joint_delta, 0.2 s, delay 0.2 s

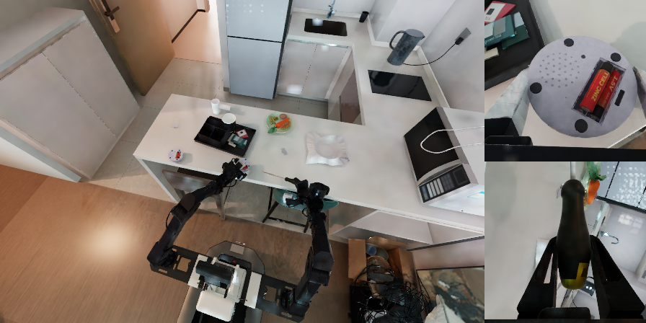R joints 4 116 -90 6 23 -109, 507 -227 146, 77 45 -46, 33 33 88, 28. L joints -25 140 -99 -15 6 12, 573 74 59, 88 -30 -37, -41 -88 -26, 89. Camera 26 -81 1023, 51 14 -85, 28 -96 0

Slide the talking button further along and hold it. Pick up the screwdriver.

R501502499502502499472 L488489540474639394459
